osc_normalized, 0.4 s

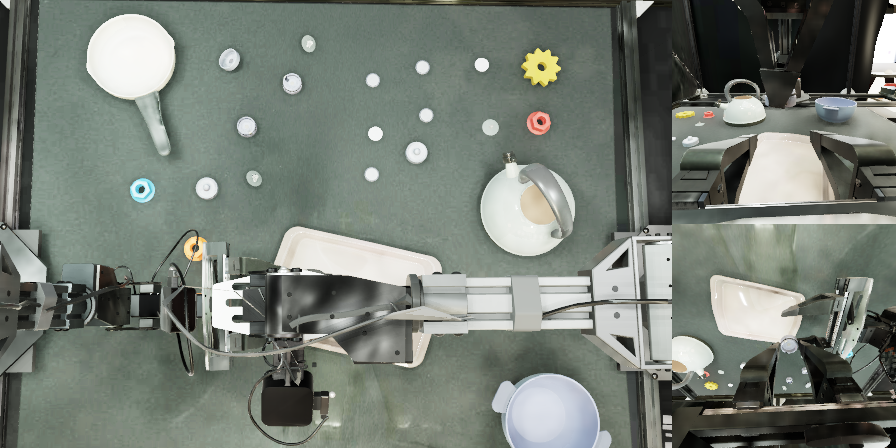R 5 41 143, 0 0 -100, 0 100 0, 25. L 1 42 96, 1 -100 8, -100 -1 0, 51. Camera 7 17 856, 11 -3 -99, 0 -100 3

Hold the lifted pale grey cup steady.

[-0.007, -0.018, -0.103, 0.000, 0.000, 0.000, 1.00, 0.000, 0.000, 0.000, 0.000, 0.000, 0.000, -1.00]
